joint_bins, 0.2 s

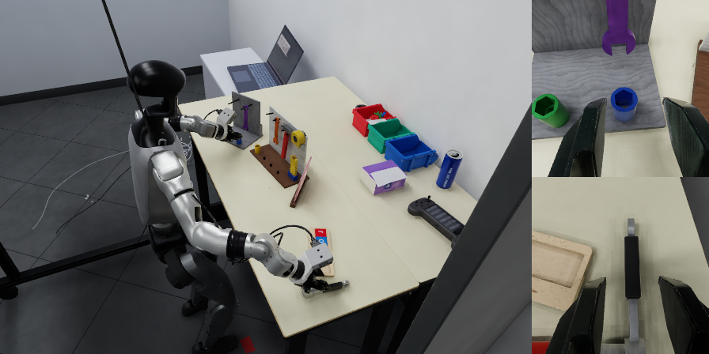R joints -17 -59 -21 35 24 40 37, 298 -445 48, 73 -9 -67, -12 -99 0, 35. L joints -12 55 -17 -28 -85 20 69, 310 261 61, 75 37 -55, 43 -90 -1, 39. Camera -80 -961 913, 30 71 -64, 92 -39 0

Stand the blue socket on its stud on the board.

128 128 128 128 128 128 128 109 133 130 130 128 129 126 123 121
